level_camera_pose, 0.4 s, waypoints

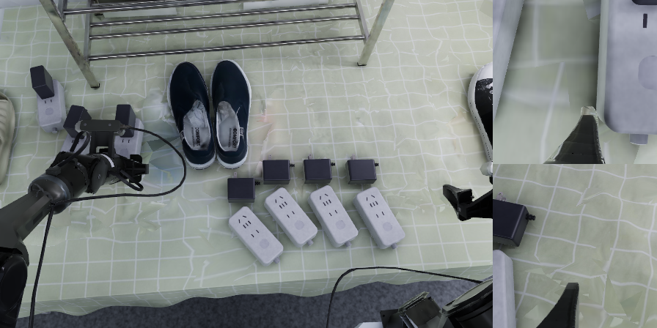R 405 723 263, -18 75 64, 96 0 27, 84. L -262 822 341, 2 91 41, 100 -1 -2, 63. Camera 854, 0 92 39, 100 0 0
R601681316482575564596500527084 L434705335502591541600499498063

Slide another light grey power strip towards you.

R586682316478575562594500533084 L434706337502590543600499497054
